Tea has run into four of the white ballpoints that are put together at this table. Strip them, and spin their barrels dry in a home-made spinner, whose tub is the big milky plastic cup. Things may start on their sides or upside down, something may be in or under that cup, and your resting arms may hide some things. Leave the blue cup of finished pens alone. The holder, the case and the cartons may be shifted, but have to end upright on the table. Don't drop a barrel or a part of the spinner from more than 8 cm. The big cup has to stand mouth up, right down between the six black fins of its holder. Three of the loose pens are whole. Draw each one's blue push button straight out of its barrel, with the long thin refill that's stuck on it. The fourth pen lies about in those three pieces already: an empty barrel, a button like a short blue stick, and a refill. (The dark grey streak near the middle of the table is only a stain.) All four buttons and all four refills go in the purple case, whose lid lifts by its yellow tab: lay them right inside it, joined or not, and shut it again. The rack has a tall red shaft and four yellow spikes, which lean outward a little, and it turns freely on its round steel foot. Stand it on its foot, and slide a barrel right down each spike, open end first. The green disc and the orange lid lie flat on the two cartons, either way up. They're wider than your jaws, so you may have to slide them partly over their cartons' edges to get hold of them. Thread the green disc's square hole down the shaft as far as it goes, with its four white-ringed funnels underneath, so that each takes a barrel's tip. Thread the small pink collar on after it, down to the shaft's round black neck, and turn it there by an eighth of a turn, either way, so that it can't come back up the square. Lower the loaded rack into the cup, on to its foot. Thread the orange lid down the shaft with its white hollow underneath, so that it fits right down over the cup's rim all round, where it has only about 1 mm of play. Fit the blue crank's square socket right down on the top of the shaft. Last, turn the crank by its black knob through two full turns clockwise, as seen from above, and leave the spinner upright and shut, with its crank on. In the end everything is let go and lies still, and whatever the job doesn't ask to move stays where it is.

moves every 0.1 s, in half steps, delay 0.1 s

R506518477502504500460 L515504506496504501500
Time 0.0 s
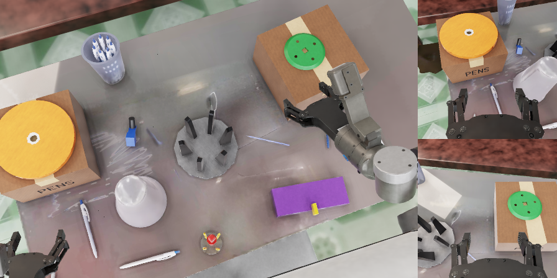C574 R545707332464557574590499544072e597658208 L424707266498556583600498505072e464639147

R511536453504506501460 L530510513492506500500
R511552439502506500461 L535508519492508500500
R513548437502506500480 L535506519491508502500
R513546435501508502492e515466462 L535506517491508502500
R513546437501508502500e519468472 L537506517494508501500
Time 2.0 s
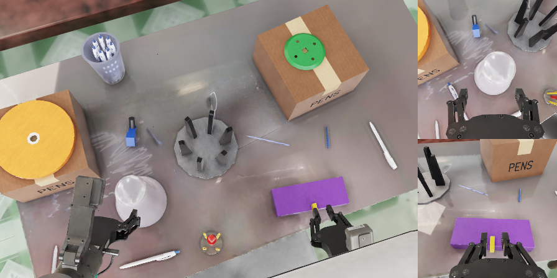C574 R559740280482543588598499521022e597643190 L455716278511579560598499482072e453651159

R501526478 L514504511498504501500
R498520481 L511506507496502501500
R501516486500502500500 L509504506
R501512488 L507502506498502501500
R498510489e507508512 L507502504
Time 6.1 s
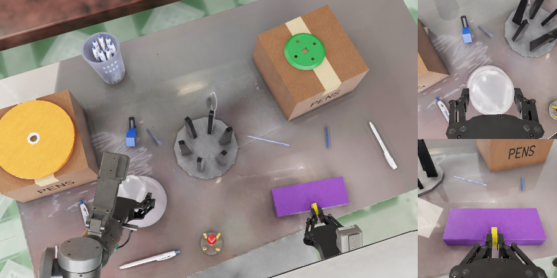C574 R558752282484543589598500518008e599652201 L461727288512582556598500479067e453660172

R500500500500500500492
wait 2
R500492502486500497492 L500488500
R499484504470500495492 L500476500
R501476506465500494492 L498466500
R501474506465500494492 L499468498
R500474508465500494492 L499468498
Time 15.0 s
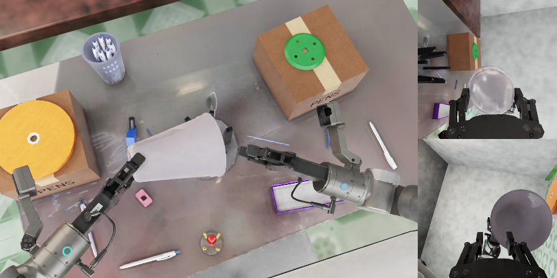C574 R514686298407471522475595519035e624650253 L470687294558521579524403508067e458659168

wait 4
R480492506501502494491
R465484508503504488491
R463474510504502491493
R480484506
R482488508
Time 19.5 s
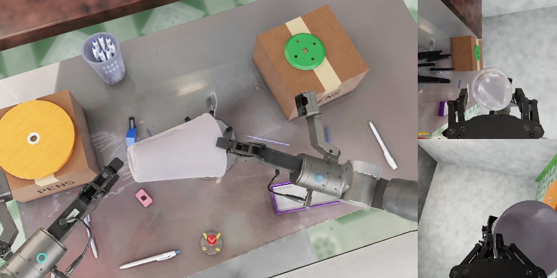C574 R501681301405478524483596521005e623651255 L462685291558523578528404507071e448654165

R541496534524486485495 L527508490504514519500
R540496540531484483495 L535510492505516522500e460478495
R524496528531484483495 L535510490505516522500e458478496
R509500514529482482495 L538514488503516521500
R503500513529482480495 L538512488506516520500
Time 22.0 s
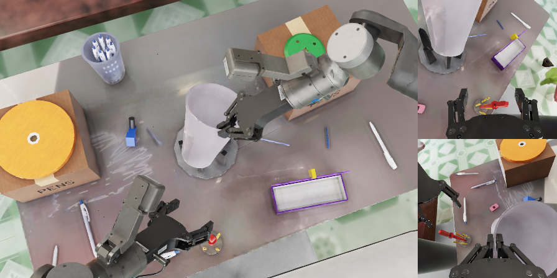C574 R503690306428565476485519597005e620634285 L494705274559564549578470445071e424643169

R492504498530482485495 L527508480512516517500
R493504496530482485495 L526510477510516517500
R495502497516488492495 L520504486506510510500
R495502497514490493495 L515502489504510507500
R498508501519490490495 L513502489508510510500
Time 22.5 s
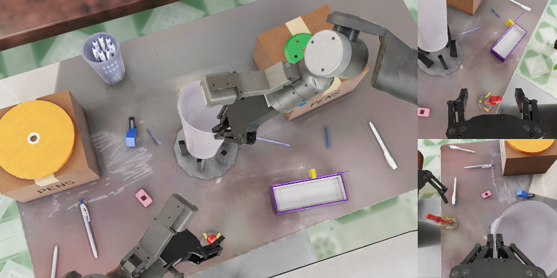C574 R502692306439577483474501596005e617632290 L498708270556568548574485434071e422642170

R495504497519488490495 L516504485508510510500
R497502497512492495495 L513500489503506505500
R497502497509494496495 L510500492503506505500
R498504500512494495495 L508500494504506507500
R496502499514492493495 L511500490504508507500
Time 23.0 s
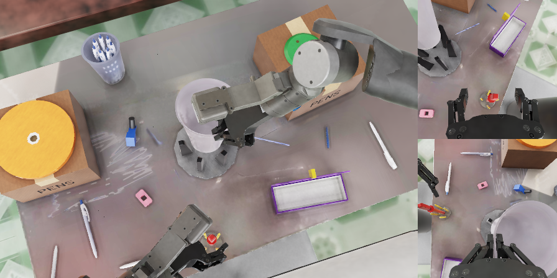C574 R502693306445583488467491594005e614631293 L500709267554570547570494429071e421641171

R498504500514492493495 L511500490507508506500
R497504497512494495495 L508500492507506506500
R499502498507496498495 L508500494
L507498496
L504498499
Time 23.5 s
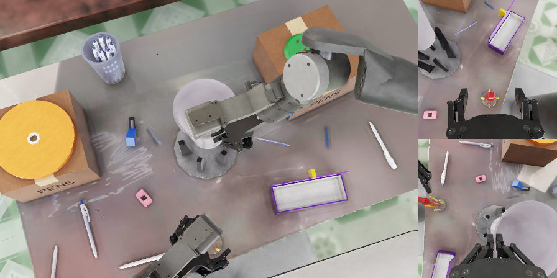C574 R502694306449586493462485591005e613631294 L501710265552571548567500426071e420641172

L504496499
L504496499
L504496501
L502498500
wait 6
R500528498504500501495 L504518501500502500460
R499558496507500504495 L504540501500502500460
R505580489 L500552500498500500465
R504580491502500500495 L500552500498500500485
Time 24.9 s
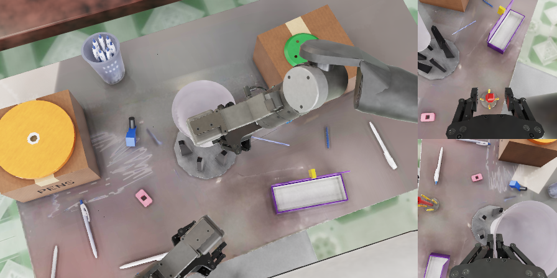C574 R501701306448585497462480590005e613633293 L502714266553570547566500425036e421642172

R503552495 L500532500500500500495
R502546492 L500514500
R499548498
R503552497
R503536497
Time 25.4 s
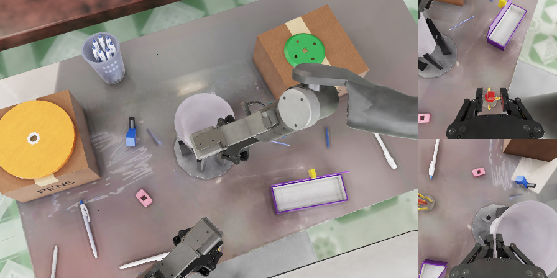C574 R501714305447585498462479590005e612637291 L502719265553571547566500425026e423644173

R500528498
R499526498
R500526498
R503522497
R501518496
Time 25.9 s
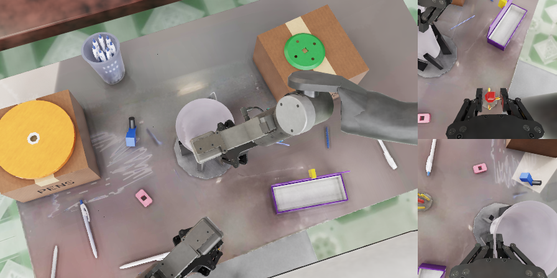C574 R501720306447585498462479590005e610639290 L502719266553571547566500425026e423644173

R501510496
R500510498
R500514498
R500516498e496514491
R501514496
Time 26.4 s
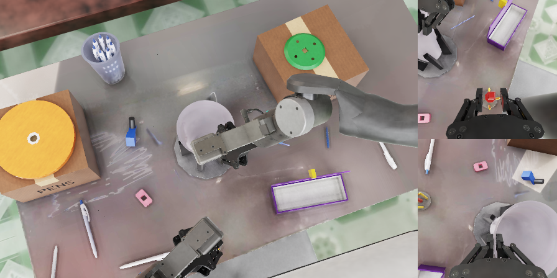C574 R502723306448585498462479590005e610640290 L502719266553571547566500425026e423644173

R499506498
hold
hold
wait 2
R500502498498500500520 L500500500500500500473
R500502498498500500519 L500500500500500500473
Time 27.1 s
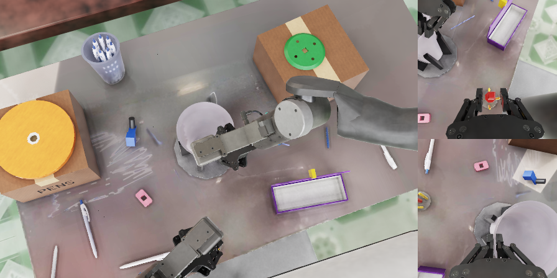C574 R501724305447585498462479590006e609642288 L502719266553571547566500425021e423644173

R500500500500500500516 L500500500500500500484
L500500500500500500490
L500500500500500500490
L500500500500500500490
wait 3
R502470500
R504440501
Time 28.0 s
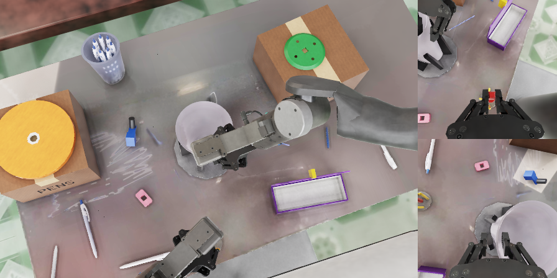C574 R502724305448585497462480590023e610641289 L502719266553571547566500425010e423644173

R501426504
R530456511505486497500 L497478503
R558484516508474492500 L496458507
R557500518509480490500 L496458509
R554510515508480492500 L489476522
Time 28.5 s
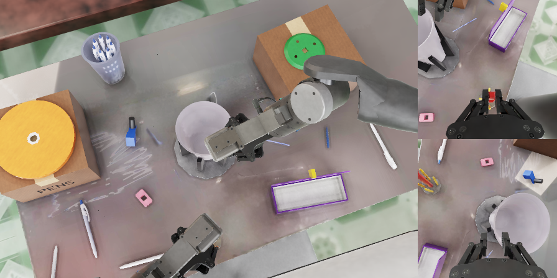C574 R509714307451587495452478585023e615634290 L501715267553571547567500425010e422644173

R561520512509474490500 L479488536500498500490
R556520515507482489500 L476492540
R550526516507482489500 L479500536500496500490
R555536517509476488500 L477508538
R552534516509480490500 L479506536
